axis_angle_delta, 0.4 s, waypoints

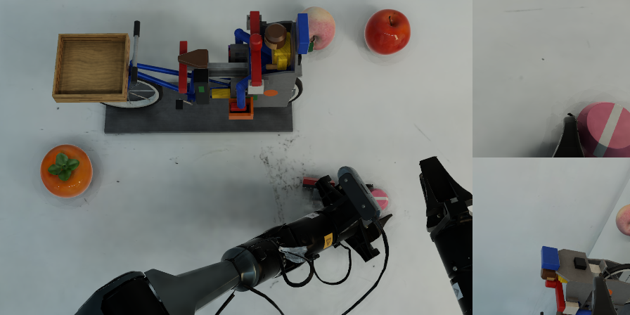R 331 -248 244, 96 24 -14, -7 -29 -95, 31. L 353 -227 17, 45 -74 -50, -85 -52 0, 49. Camera 96 -8 934, 34 1 -94, 2 -100 0

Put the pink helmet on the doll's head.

right position: 0.0 0.0 0.0; rotation: -0.15 -0.02 0.99 0.1; gripper: 3.1
left position: 0.8 0.0 -0.1; rotation: 0.55 0.05 0.83 0.7; gripper: 5.1
